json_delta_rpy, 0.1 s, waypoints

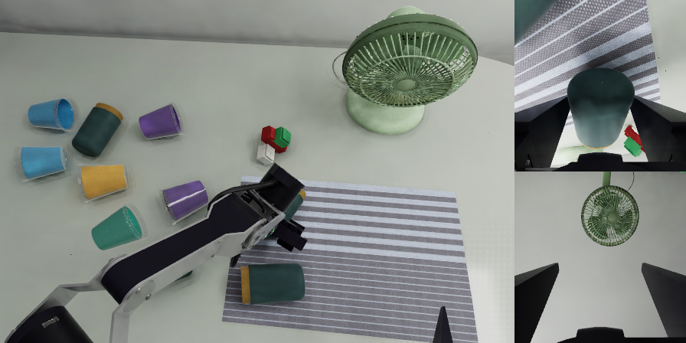R 242 -282 224, 100 3 -3, -4 100 -7, 88. L 427 -7 34, 42 -15 -90, 45 89 6, 67. Camera 146 -9 744, 47 5 -88, 9 -100 0

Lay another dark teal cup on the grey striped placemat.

{"right": {"position": {"x": 0.0, "y": 0.0, "z": -0.1}}, "left": {"position": {"x": 0.2, "y": 0.9, "z": 0.0}, "rotation": {"roll": -0.2, "pitch": 0.0, "yaw": 0.0}, "grip": 0.36}}
